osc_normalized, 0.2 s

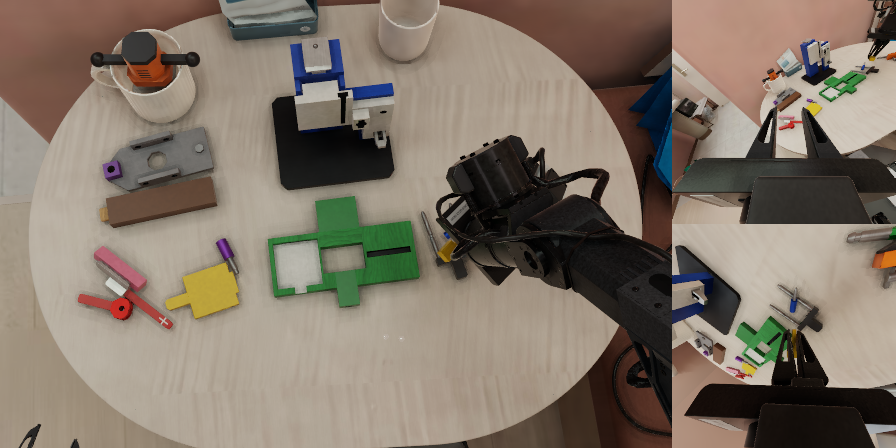R 357 -135 73, 24 19 -95, -72 -62 -30, 4. L 151 278 238, 94 -32 -15, -35 -86 -36, 32. Camera 159 26 910, 26 -1 -97, -6 -100 0

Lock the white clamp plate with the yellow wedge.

[0.007, 0.194, 0.162, 0.397, -0.090, -0.041, 1.00, 0.180, -0.182, 0.186, 0.243, -0.076, -0.353, 0.36]
